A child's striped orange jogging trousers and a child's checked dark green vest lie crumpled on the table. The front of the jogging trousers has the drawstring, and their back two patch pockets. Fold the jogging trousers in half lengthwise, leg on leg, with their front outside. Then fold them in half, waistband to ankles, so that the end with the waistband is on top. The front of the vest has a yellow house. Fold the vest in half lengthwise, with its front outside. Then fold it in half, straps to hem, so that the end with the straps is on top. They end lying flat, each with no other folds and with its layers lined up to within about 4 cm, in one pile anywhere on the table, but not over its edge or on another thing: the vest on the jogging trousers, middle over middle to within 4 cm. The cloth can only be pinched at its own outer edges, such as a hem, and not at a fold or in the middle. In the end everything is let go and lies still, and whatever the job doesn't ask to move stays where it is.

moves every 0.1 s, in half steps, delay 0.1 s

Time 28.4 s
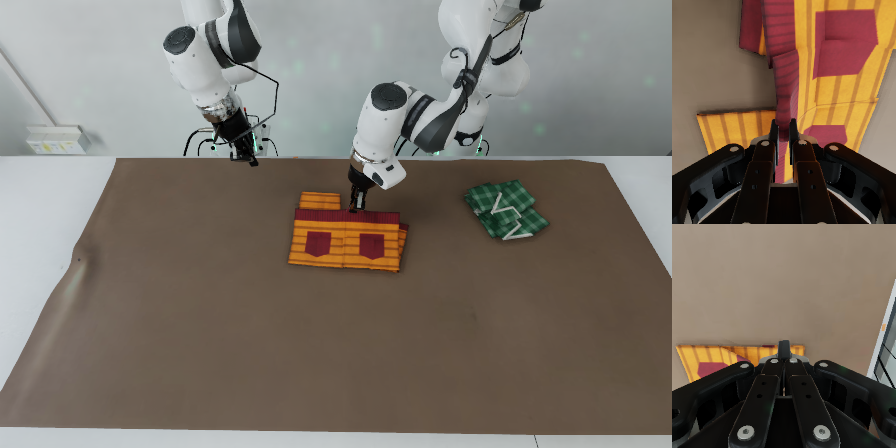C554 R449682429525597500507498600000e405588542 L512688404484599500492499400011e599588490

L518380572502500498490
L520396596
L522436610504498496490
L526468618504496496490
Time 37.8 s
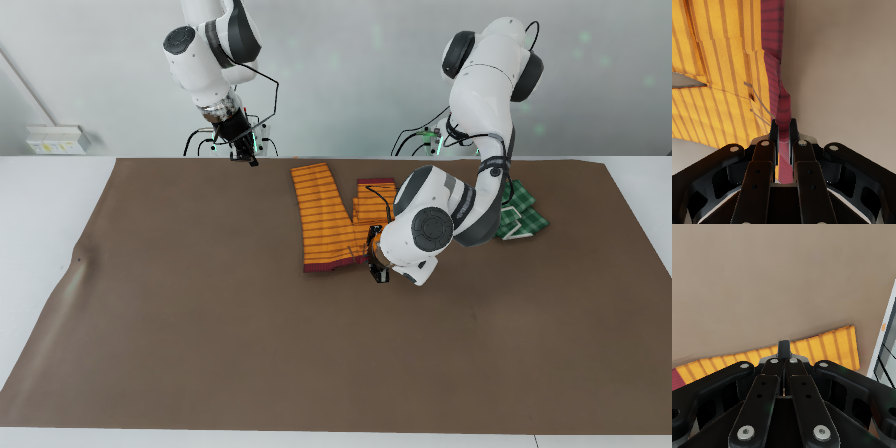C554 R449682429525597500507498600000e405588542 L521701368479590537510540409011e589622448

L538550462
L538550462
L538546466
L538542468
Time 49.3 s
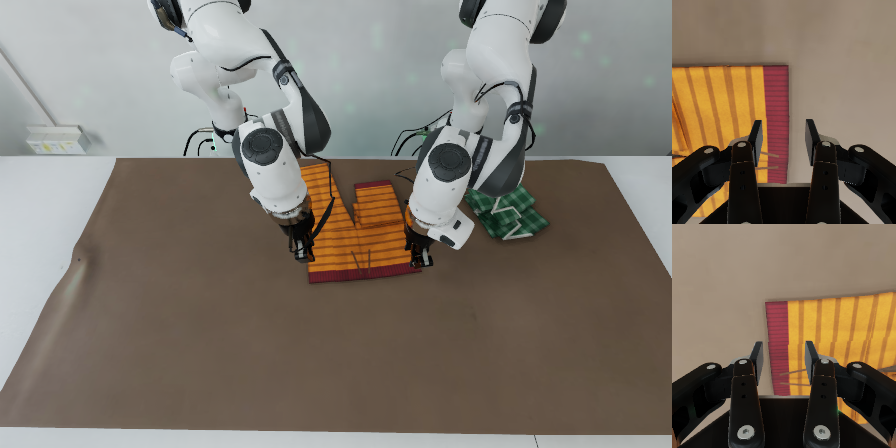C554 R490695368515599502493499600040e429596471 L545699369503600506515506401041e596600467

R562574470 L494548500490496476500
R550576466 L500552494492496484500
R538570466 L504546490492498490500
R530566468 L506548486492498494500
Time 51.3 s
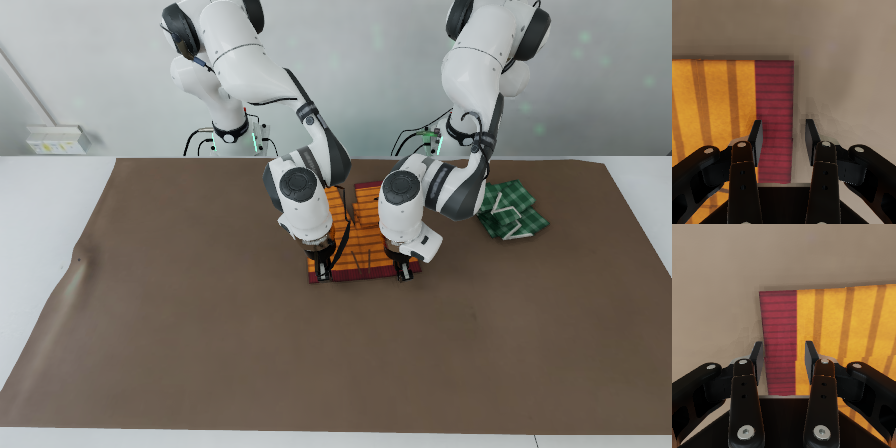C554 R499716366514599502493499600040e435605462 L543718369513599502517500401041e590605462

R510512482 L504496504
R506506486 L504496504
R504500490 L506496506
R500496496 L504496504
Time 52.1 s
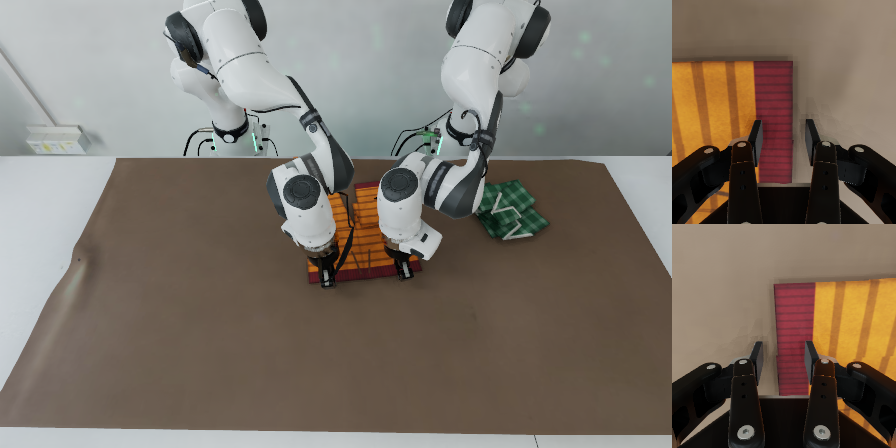C554 R500718364515599501493500600040e436607460 L543718369514599502517499401041e590605463

R496498506
R496498506
R496498506
R496498506
R496498506
R496498504
R496496504
R498496504
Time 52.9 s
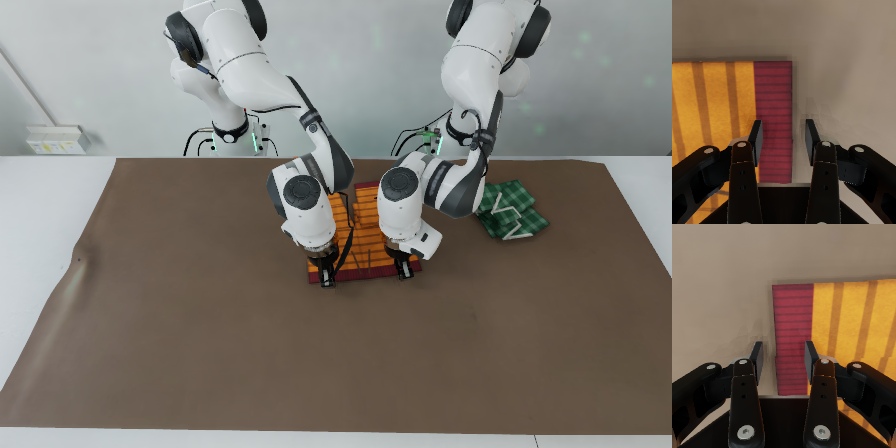C554 R500718364514599502493499600040e436607460 L543718369514599502517499401041e590605463

R498496504
R498496504
R498500504 L500504498
R498502504 L500506498
R498504504 L500506498
R498504504 L500506498
R498504504 L500506498
R498504504 L500506498
R498502502 L500506498
L500506498
L500506498
L500506498
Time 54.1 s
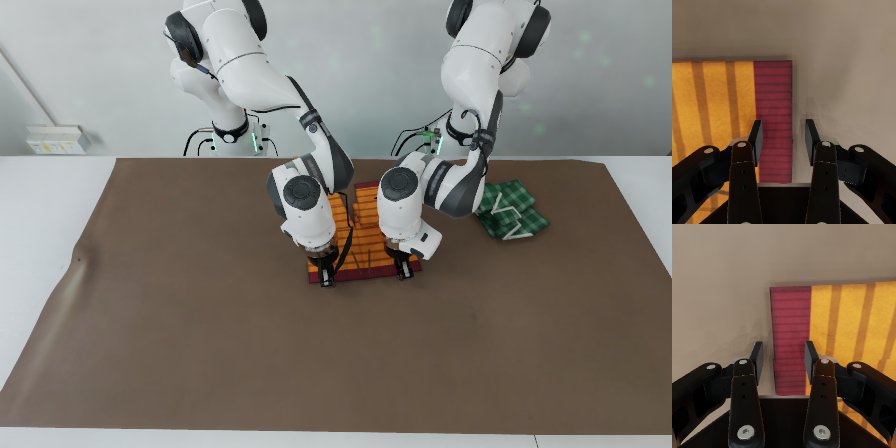C554 R500718364514599502493499600040e436607460 L543718369514599502517499401041e590605463

L500506498
L500504498
L500504498
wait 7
R500504500 L500504498
R500508500 L500508498
R500506500 L500508498
R502504500 L500508498
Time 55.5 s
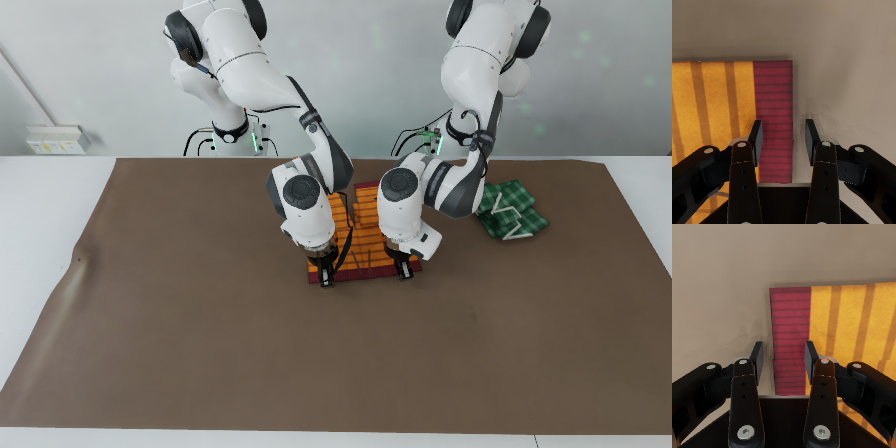C554 R499719364514599501493500600040e436607460 L543718369514599501517499401041e590605463

R502504500 L500508498
R502504500 L500508498
R502504500 L500508500
R502504500 L500508500
R502504500 L498508500
R502504500 L498508500
R502504500 L498508500
R502504500 L498508500
R502504500 L498508500
L498508500
L498508500
R502506500 L498510500
R502510500 L500514500
R502510500 L498514500
R502510500 L498512500
R502510500 L498512500
R502510500 L498512500
R502508500 L498512500
R502508500 L498512500
R502508500 L498512500
R502508500 L498512500
R502508500 L498512500
R502508500 L498512500
R502508500 L498512500
R502508500 L498512500
R502508500 L498512500
R502500500500500500460 L498506500502500500460
R502490500500498500460 L498498500502500500460
R502490500500498500461 L500498500502500500462
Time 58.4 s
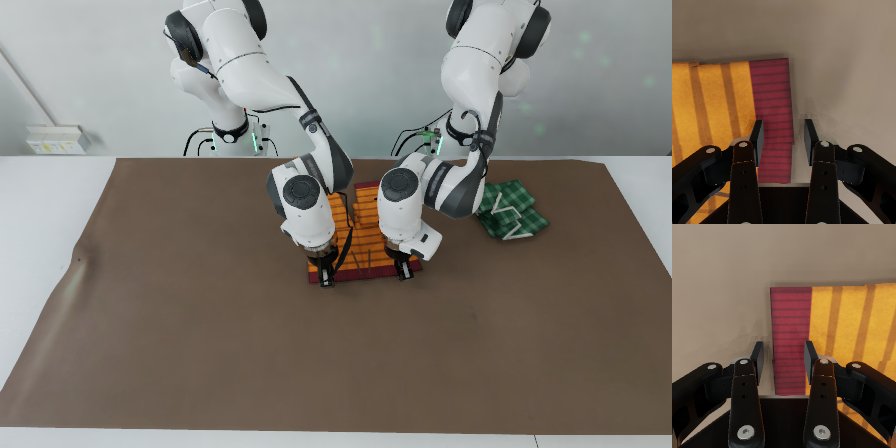C554 R500718364514599501493500600025e436607460 L543718368514599501517498401023e590605463

R500496500500500502476 L500502506502500500478
R498496500502500502488 L500502506502500500488
R496496500502500502488 L500500506502500500488
R496496498502500502488 L500500506502500500488
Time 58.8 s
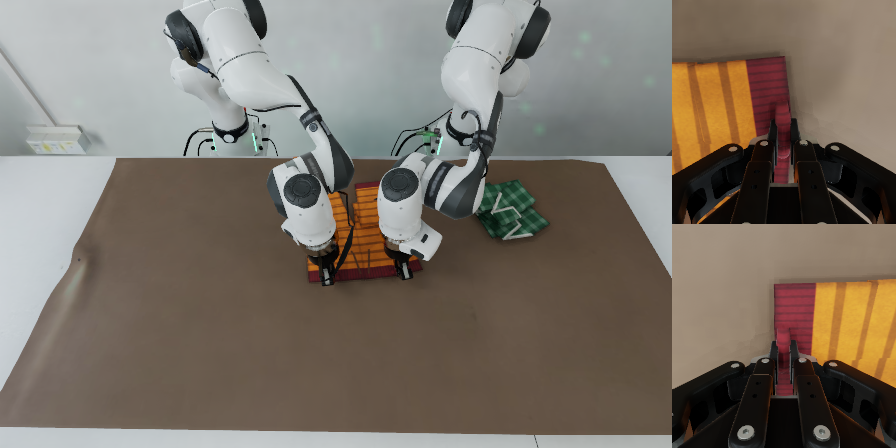C554 R500718364514599501492500600012e436606461 L543718368514599501517499401013e590605463

R496496498 L500500506
R496496500 L500500506
R496496500 L500500506
R498496500 L500500506
R498496500 L500500506
R498494498 L500500506
R500496496 L500500506
R502496494 L500500506
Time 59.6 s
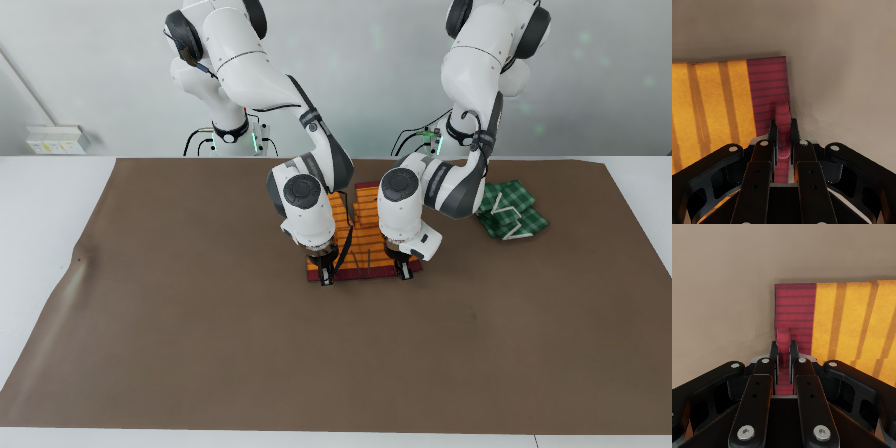C554 R499718365514599502492499600012e436606461 L543718368514599501517499401013e590605463

R504496494 L500500506
R504496494 L500500506
R502498496 L500500504
L500500504
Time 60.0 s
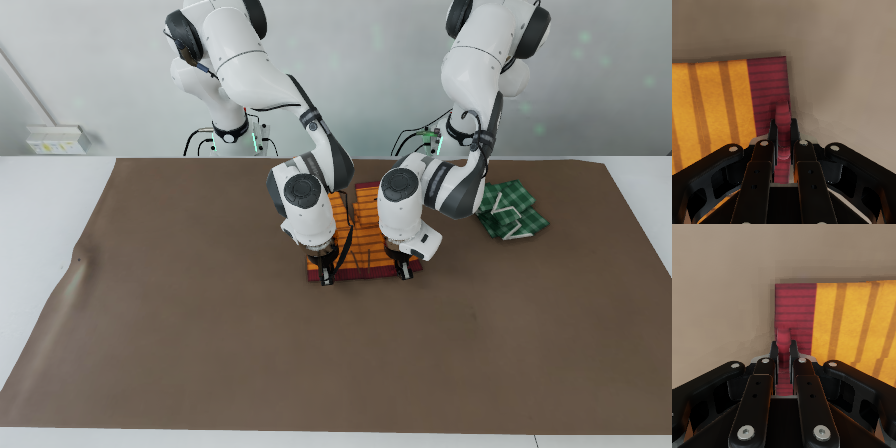C554 R500717365514599502492499600012e436606461 L543718368514599501517499401013e590605463

L500500504
L500500504
R498458508498500498490 L500456516
R494414518 L500412526500502500490
R492374532496500498490 L500368536
R490344546496498500490 L500330542496502500490
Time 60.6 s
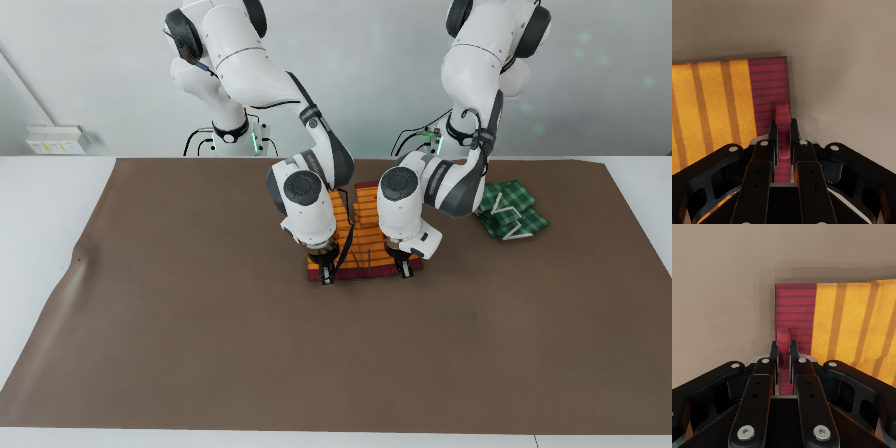C554 R500708364514599501491501600012e435603464 L544712371515599502517500401012e592602466

R488376546 L502354534494502502490
R490380552494500500490 L506354540494504502490
R492384556494502500490 L510356546494504502490
R498378566492502500490 L518350556496504502490
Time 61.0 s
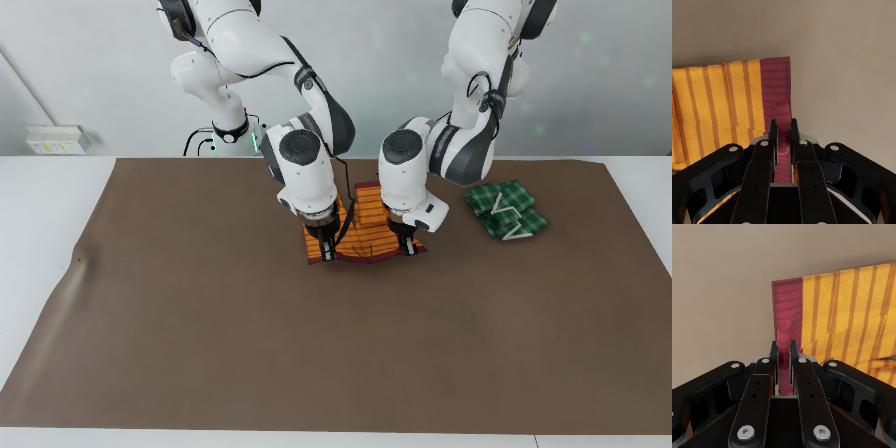C554 R501691367514599498490503599012e433597471 L544695374516599500516498401012e595597473

R502366574490500500490 L522338564496506502490
R504358580490500500490 L526332568496508504490
R498400568492500500490 L520374556496506504490
R498402568492502500490 L520376558496506506490
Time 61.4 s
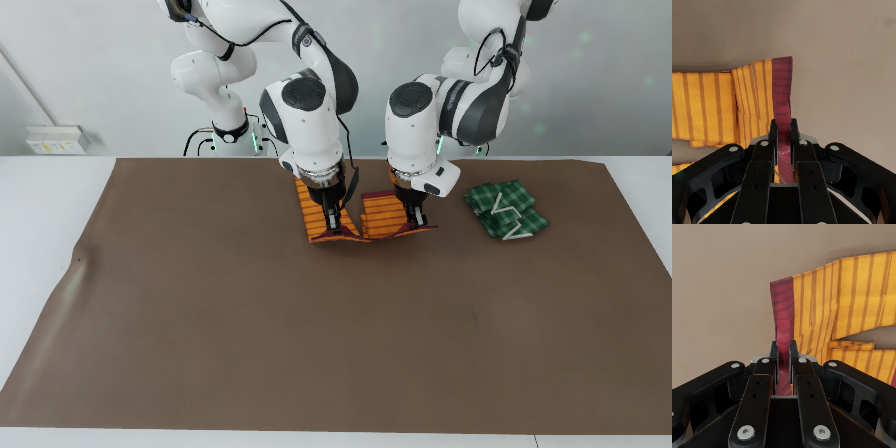C554 R504671374515599494490508599012e430592479 L547674380517599498515495401012e598591482

R500402566492502500490 L520376562496506506490
R506388572490502500490 L524362568496508504490
R510372576488500500490 L526346572496508504490
R514360578486500500490 L526336574494508504490
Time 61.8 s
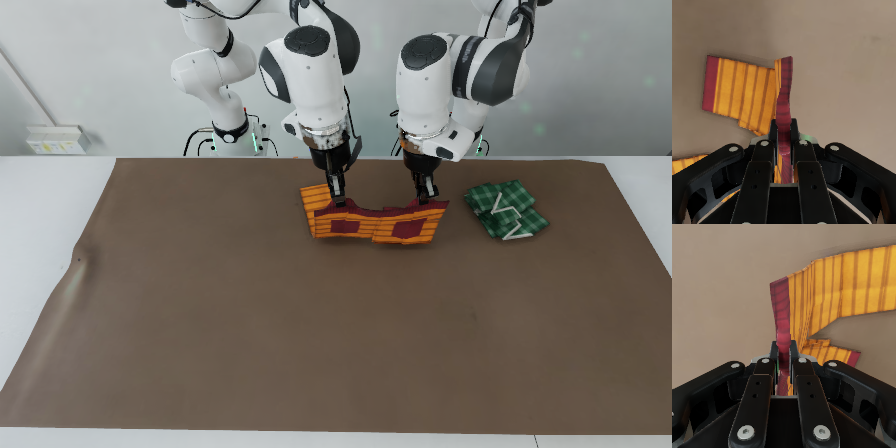C554 R506656381515598490490512599012e427588487 L551659386517598496514494401012e602588490

R506398560490500500490 L516374558496506506490
R508400556490502498490 L516376556494506506490
R510398554490502498490 L516374558494508506490
R516382560488502500490 L518358564494508504490
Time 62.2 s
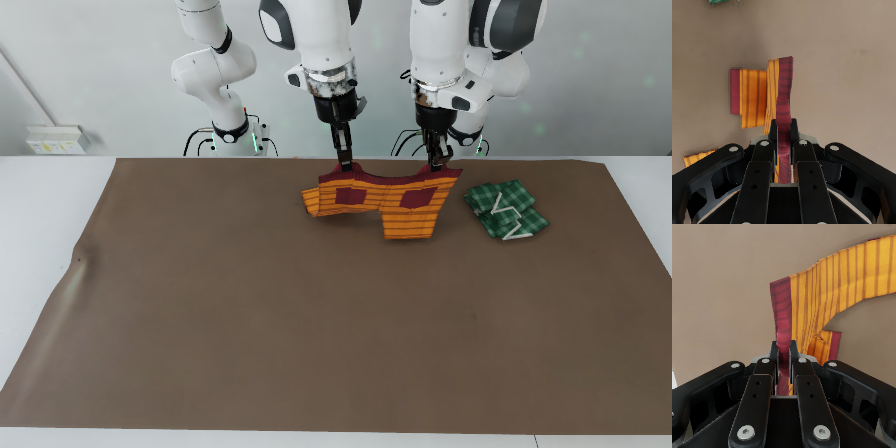C554 R508639388516597484491517598012e425585495 L554642393517598493513491401012e606585498

R520368568486500500490 L522342570492508504490
R522360574482500500490 L524336572490508504490
R522360574480500498490 L528336574486508504490
R522364574476502498490 L530340574484508502490
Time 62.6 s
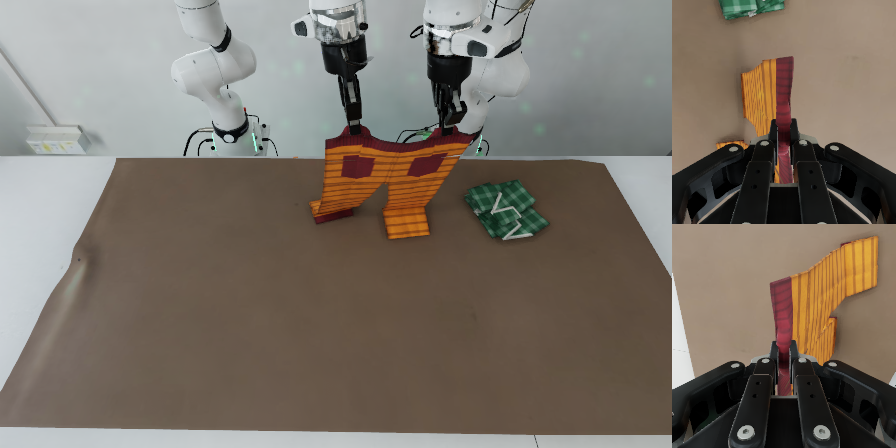C554 R513619397516596476491525596012e423584500 L557622401516598490511488401012e609584504

R522368576474502498490 L534344574480508500490
R524370576472502498490 L538346574476508498490
R524370578470502498490 L540346574474508496490
R524370578470502498490 L542346576472506496490
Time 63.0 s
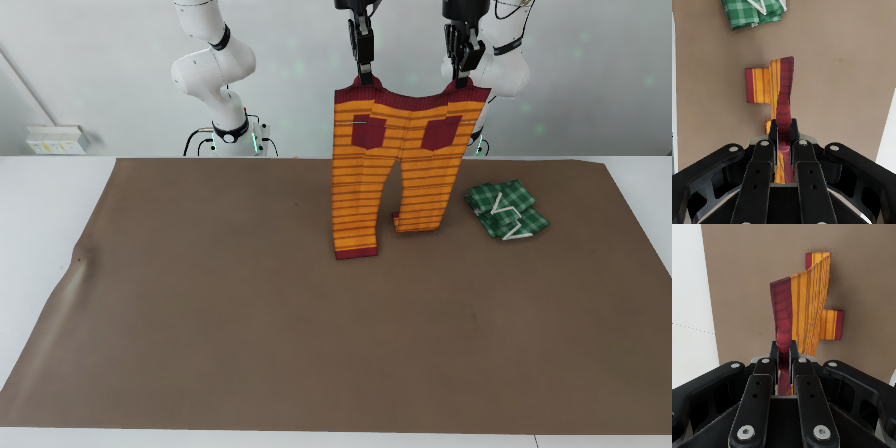C554 R517598406517591463492539592012e422583505 L561601410515597481510479403012e611584511

R526370578468502498490 L544346578472506496490
R516410558478500498490 L534386558478506496490
R508450538488500498490 L526428540486506496490
R500484518 L518462522492504496490
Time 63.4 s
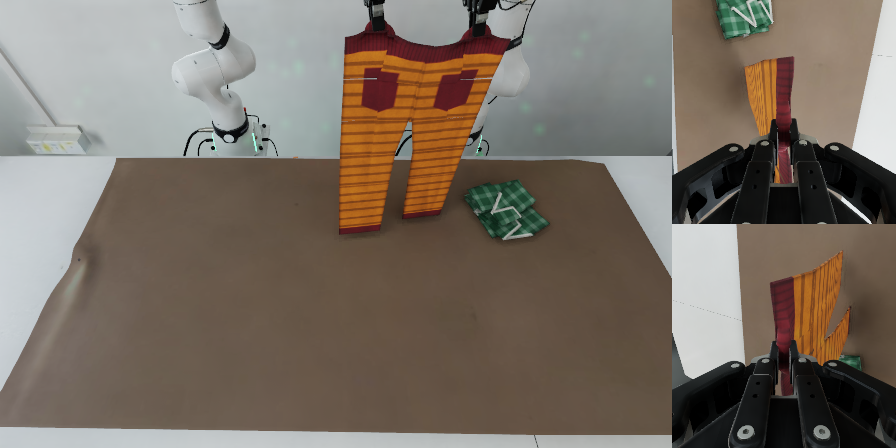C554 R520582415518586451494550586012e422583508 L564585418515594470509469405012e613584516

R498498510 L514480512496504496490
R498502510 L514482510
R498502510 L514482510
R498502510 L512482512
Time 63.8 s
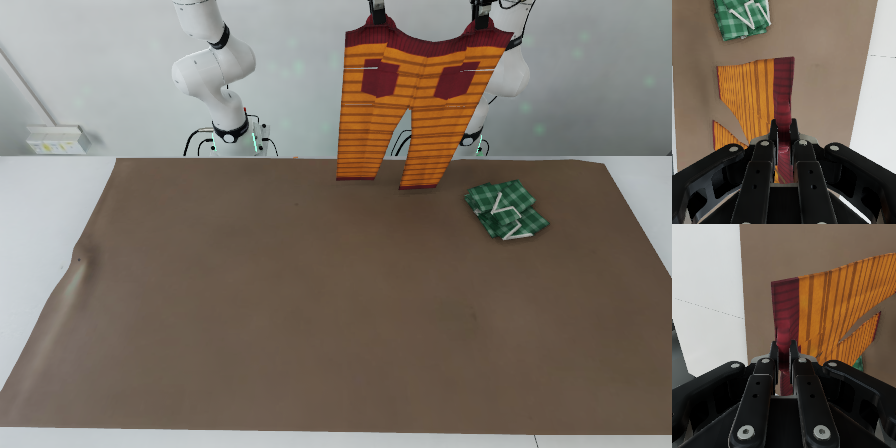C554 R520582415518585451494550586012e422583508 L565584418516594470508468405012e613584517

R498502510 L508484512
R496502508 L506490510
R494502506 L504494508
R492502504 L502498504
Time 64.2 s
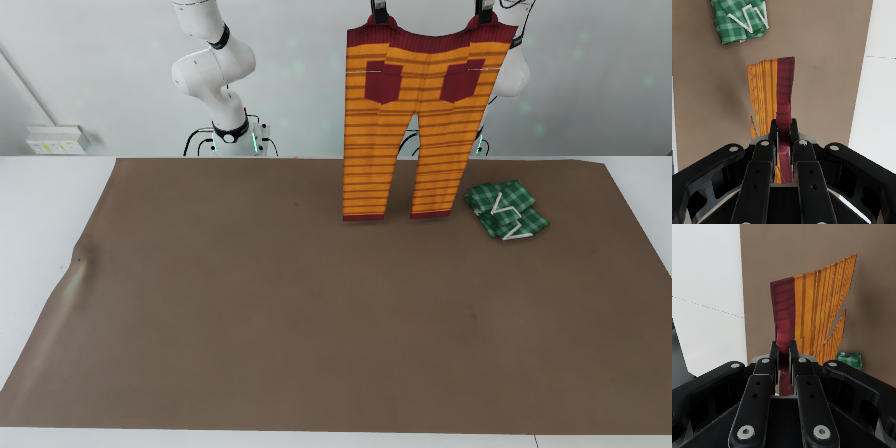C554 R521582416518585451494551586012e422583509 L566582419516594469506467406012e613584517

R492502502 L502502502
R494502500 L500504500
R496502498 L500504500
L500504500
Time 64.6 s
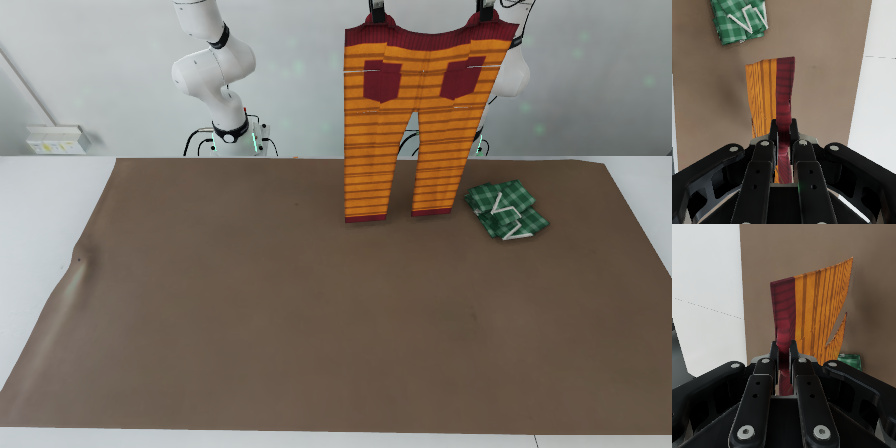C554 R520582416517585451494551586012e422583510 L566581420516593468506467406012e614584518

L500504500
R504498498 L500504500
R506498498 L500504498
R506498498
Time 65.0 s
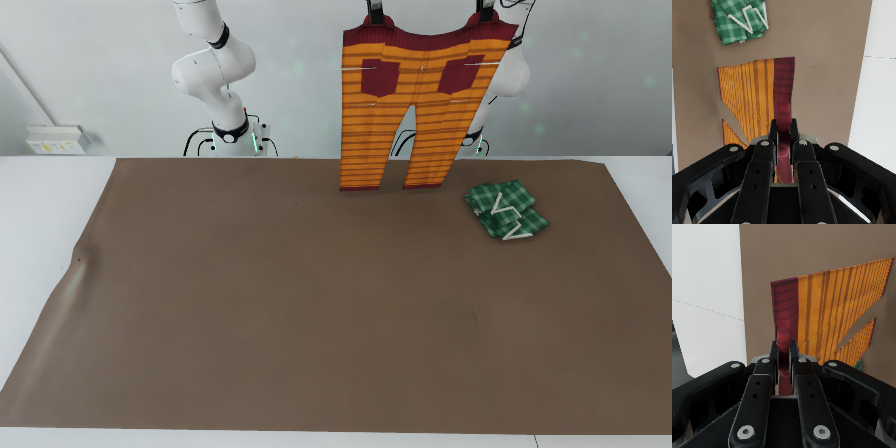C554 R519582416517585451494551586012e421583510 L566582420516594469506467406012e614584518

R504498498
R504498498
R504498498
hold
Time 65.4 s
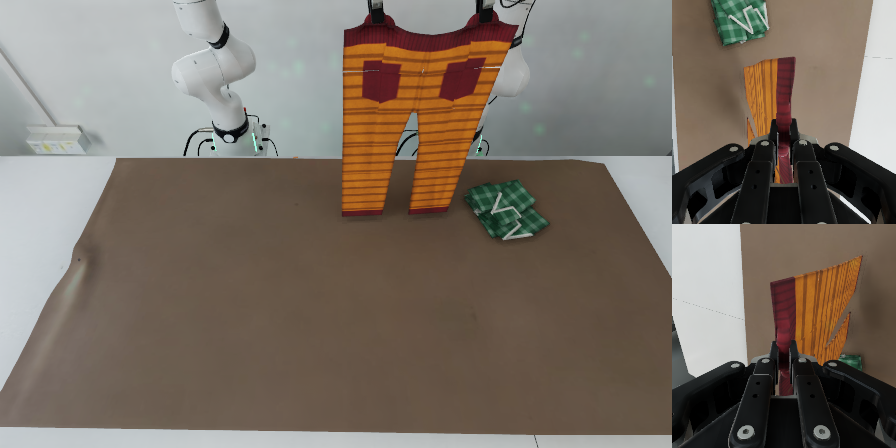C554 R520582416518585450494551586012e421583510 L566582420517594469506467406012e614584518

hold
hold
hold
hold
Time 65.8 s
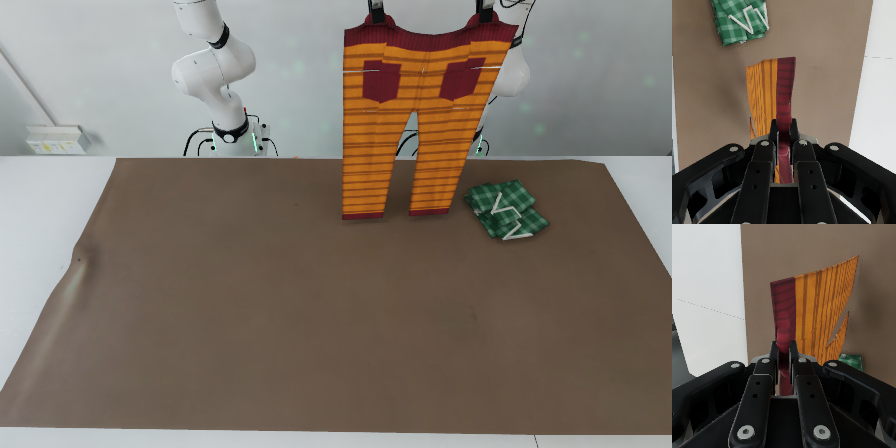C554 R520582416518585450494551586012e421583510 L566582420517594469506467406012e614584518

hold
hold
hold
hold
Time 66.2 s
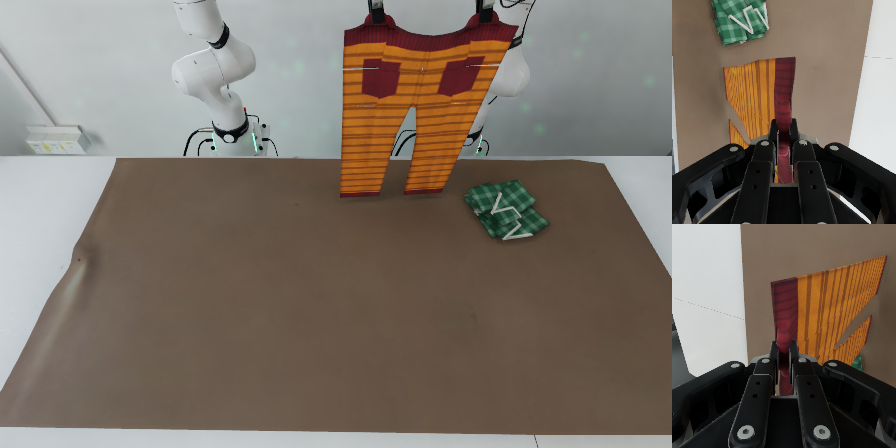C554 R520582416518585450494551586012e421583510 L566582420517594469506467406012e614584518

hold
hold
hold
hold
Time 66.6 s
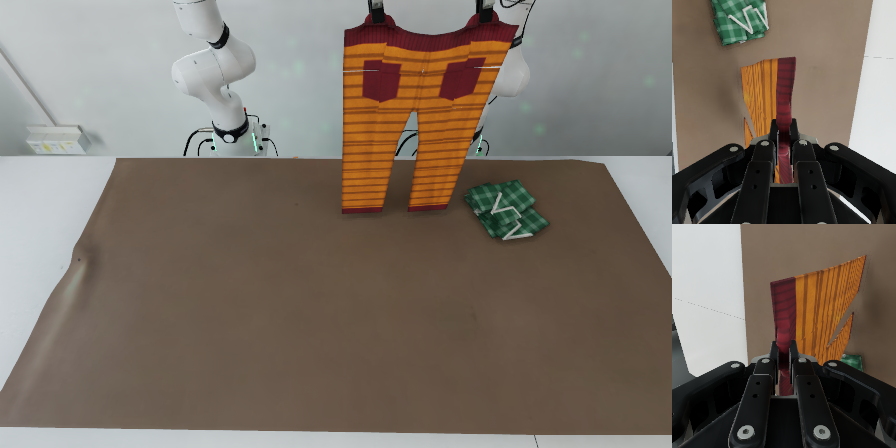C554 R520582416518585450494551586012e421583510 L566582420516594469506467406012e614584518

hold
hold
hold
hold
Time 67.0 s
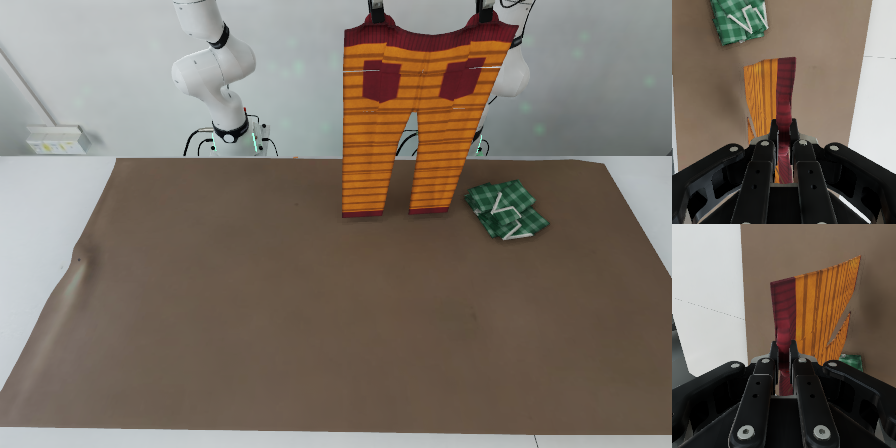C554 R520582416518585450494551586012e421583510 L566582419516593468506467406012e614584518

hold
hold
hold
hold
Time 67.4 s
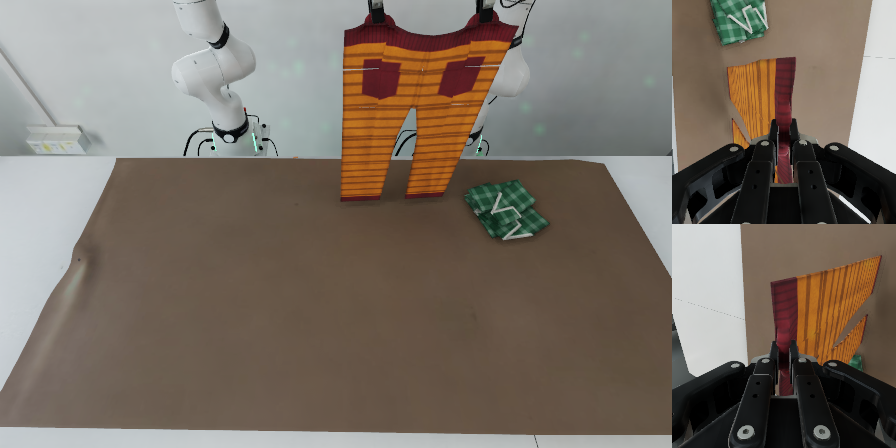C554 R520582416518585450494551586012e421583510 L566582419516593469506467406012e614584518

hold
hold
hold
hold
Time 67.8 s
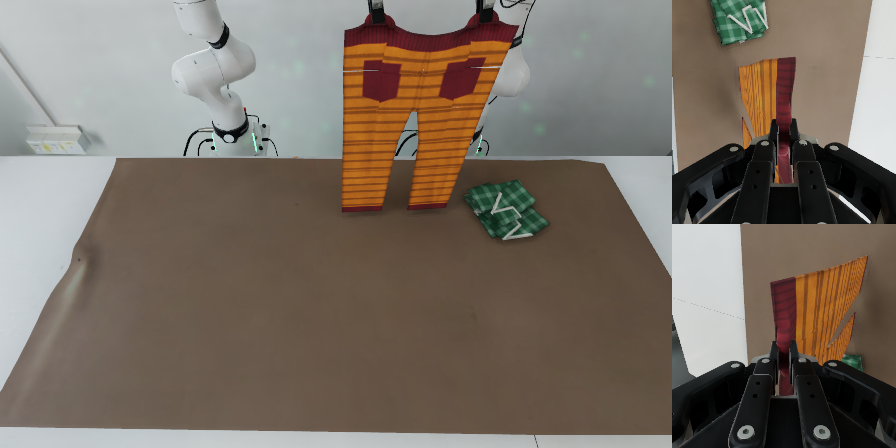C554 R520582416518585450494551586012e422583510 L566582419516593469506467406012e614584518

hold
hold
hold
hold
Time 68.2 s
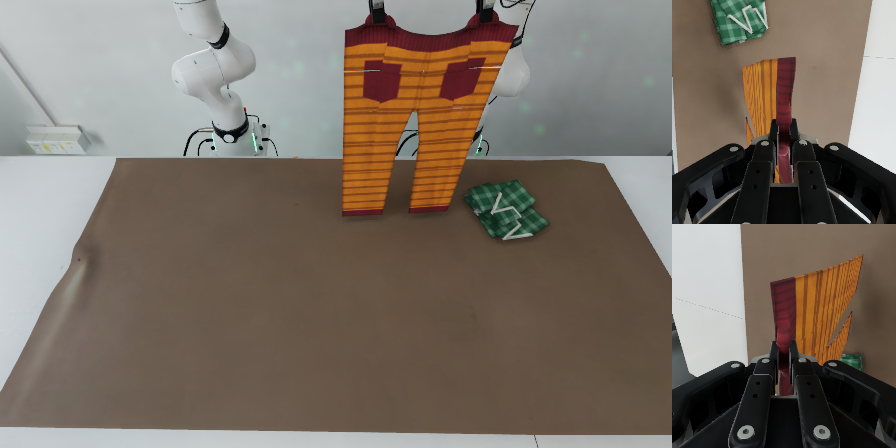C554 R520582416518585450494551586012e422583509 L566582419516593469506467406012e614584518

hold
hold
hold
hold
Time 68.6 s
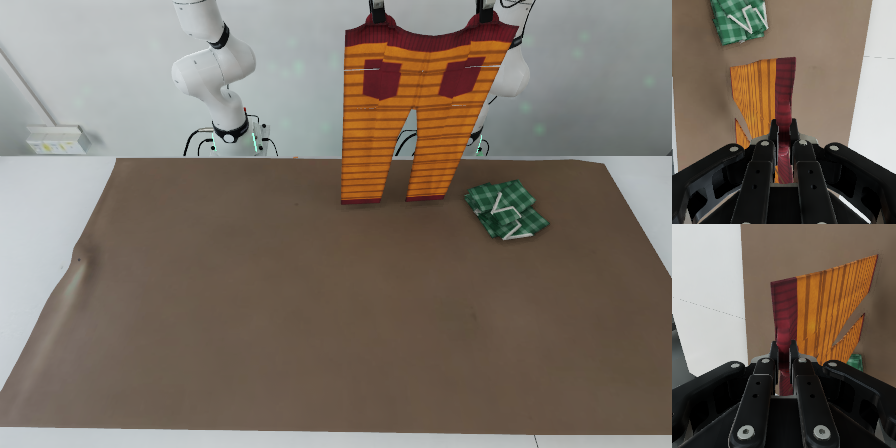C554 R520582416518585450494551586012e422583509 L566582419516593469506467406012e614584518

hold
hold
hold
hold
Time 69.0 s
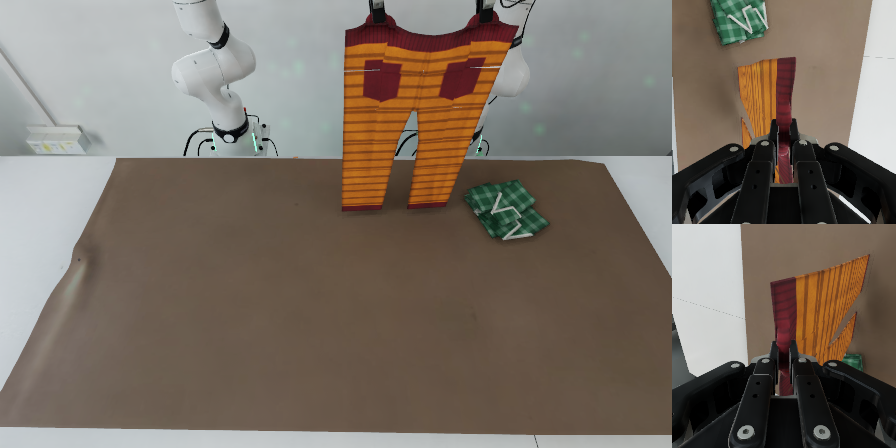C554 R520582416518585450494551586012e422583509 L566582419516593469506467406012e614584518

hold
hold
hold
hold
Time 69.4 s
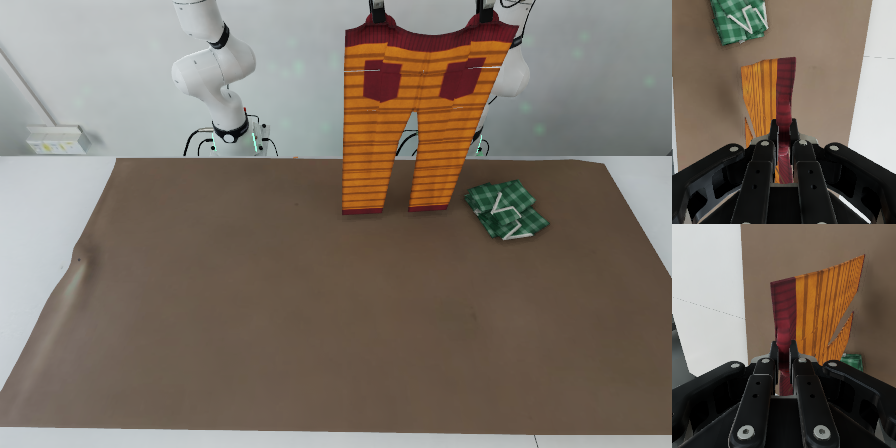C554 R520582416518585450494551586012e422583509 L566582419516593468506467406012e614584518

hold
R502502504500484506490 L500500504502516498490
R504502506500468510490 L502500506504532494490
R504500506498454512490 L504500508504546490490
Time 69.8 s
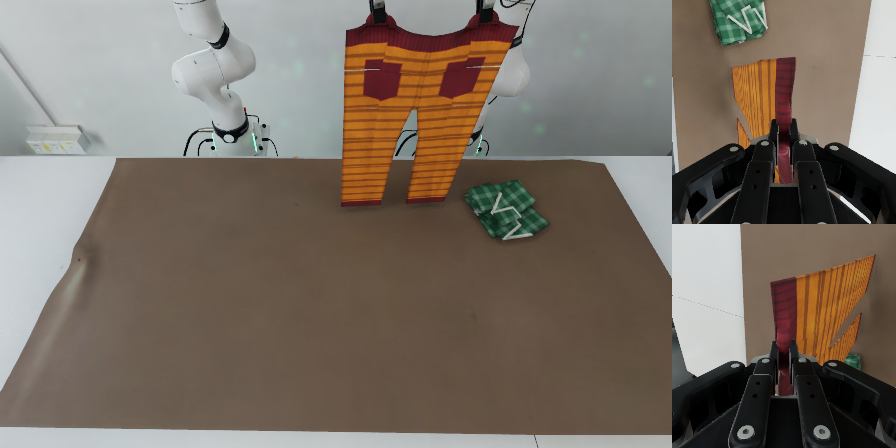C554 R521582417519586452488551585012e422583509 L566582419516593468501467405012e614584518

R502498504498450512490 L504500510506552490490
R500496502496448510490 L502500512506554490490
R502494504494446510490 L500500514504556490490
R502494504490446510490 L498502514502556492490
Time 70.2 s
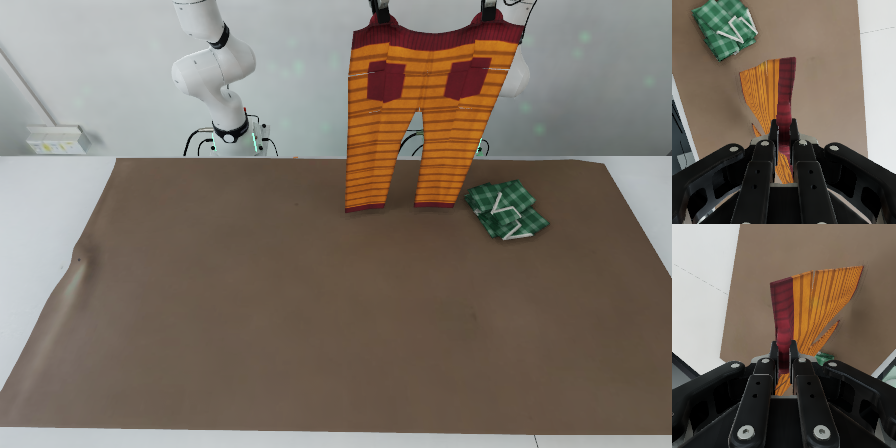C554 R523582418526587458462549579012e421583509 L568581420514593466474470408012e617584521

R502496506490446510490 L496502514500558494490
R502496510488448508490 L494504516498558496490
R502496510488448508490 L494506518496558498490
R500498512488448508490 L490506520494558500490
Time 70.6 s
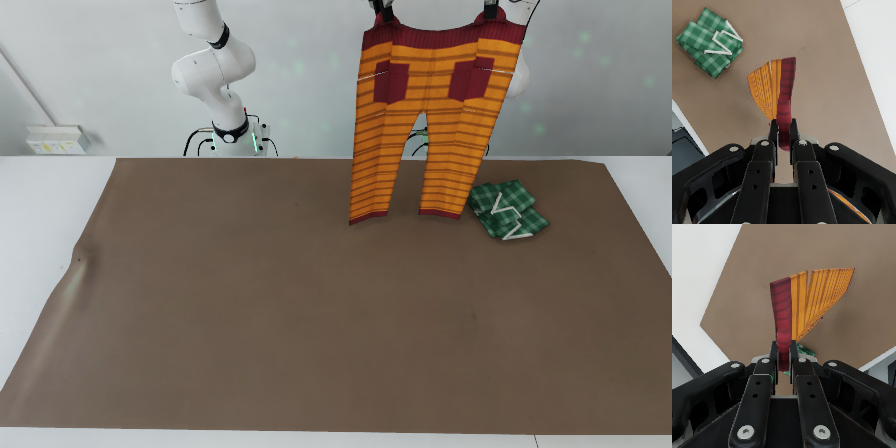C554 R524582418533587463440549563012e421583508 L569581420508591460448470420012e621585525

R500500512488448508490 L490508522492558502490
R502500514488450506490 L488508524488556502490
R506500514488450504490 L488508524488556504490
R512500516490448500490 L486508528488558506490
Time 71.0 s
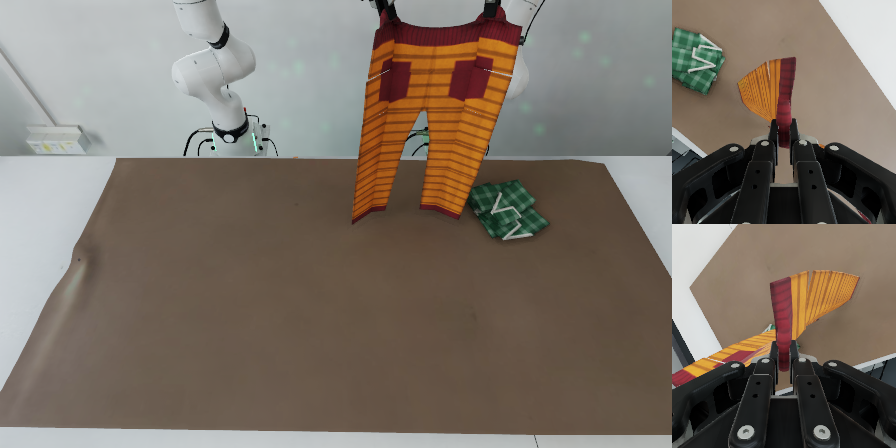C554 R526582420538587469423549542012e420583508 L569581421498589454428466439012e629588532

R518502518490448498490 L486506530490558508490
R526504522492448494490 L486506534492558512490
R536506524494448492490 L484504538494558514490
R546510530498448486490 L482502544498558520490
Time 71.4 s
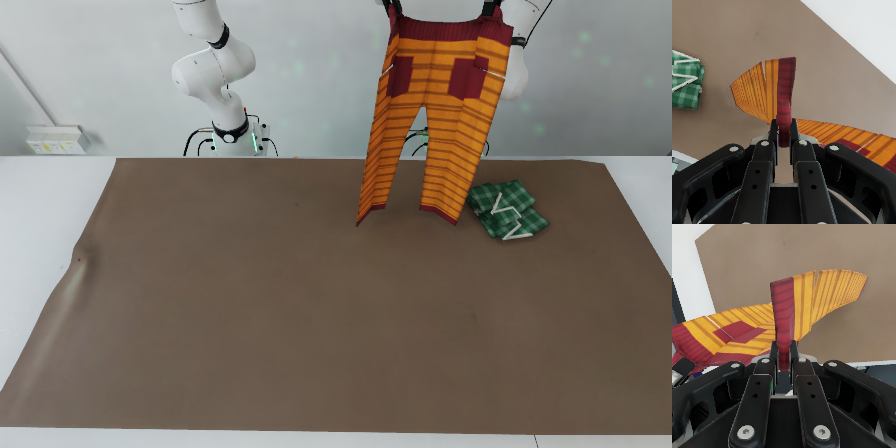C554 R530581424547585478416551518012e420583507 L569582424483586451416462463012e638591536

R556510530502450482490 L480500548500558522490
R562514534506452480490 L478496552506556526490
R568516536508454478490 L474494554508554528490
R568516538512458478490 L470490556512550528490
